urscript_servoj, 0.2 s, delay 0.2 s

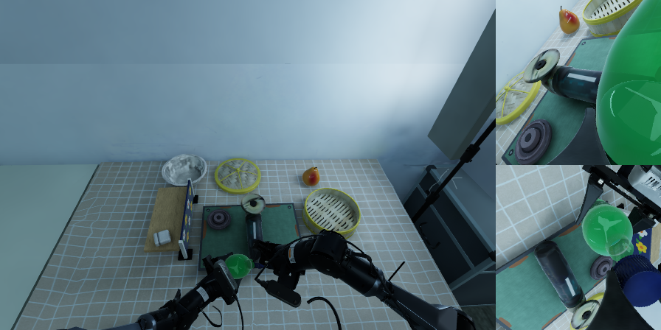R joints 54 77 -84 2 66 -106, 181 -15 286, 32 49 -81, 21 80 56, 32. L joints -53 71 -17 -19 -30 47, 234 60 149, 70 -62 -35, -69 -48 -54, 64. Camera -109 44 925, 70 -4 -71, -4 -100 1
servoj([0.9498, 1.3506, -1.4613, 0.0400, 1.1569, -1.8506]) # right
rq_move(172) # right
servoj([-0.9248, 1.2432, -0.3023, -0.3262, -0.5269, 0.8224]) # left
rq_move(88) # left

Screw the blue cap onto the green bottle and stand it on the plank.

servoj([0.9630, 1.4063, -1.4662, 0.0306, 1.1409, -1.9197]) # right
rq_move(255) # right
rq_move(195) # left
